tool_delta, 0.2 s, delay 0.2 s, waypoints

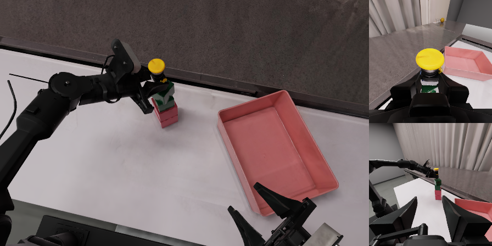R 111 425 19, -64 16 75, 77 13 63, 58. L -59 502 303, 75 50 43, 50 0 -87, 32. Camera 754, 0 94 35, 100 0 0

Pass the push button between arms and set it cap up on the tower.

R500500500500500500501 L488500507500501499479
